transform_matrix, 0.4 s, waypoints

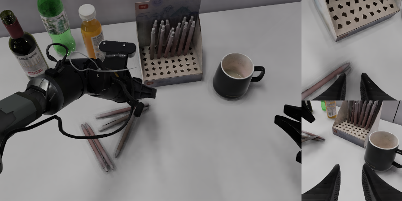R 244 -259 169, 74 57 -36, 61 -79 -1, 25. L 379 21 100, 32 -42 -85, -44 -86 26, 17. Camera 13 38 697, 49 -7 -87, -13 -99 0
right matrix: 0.289 0.610 0.738 0.244 0.216 -0.793 0.570 -0.259 0.933 -0.006 -0.361 0.169; gripper: 0.025
left matrix: 0.839 -0.443 0.317 0.379 -0.293 -0.857 -0.423 0.021 0.460 0.262 -0.849 0.100; gripper: 0.017

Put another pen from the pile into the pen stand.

right matrix: 0.289 0.609 0.739 0.244 0.216 -0.793 0.569 -0.259 0.933 -0.005 -0.361 0.169
left matrix: 0.887 -0.461 -0.008 0.326 -0.461 -0.887 -0.007 0.057 -0.004 0.009 -1.000 0.084
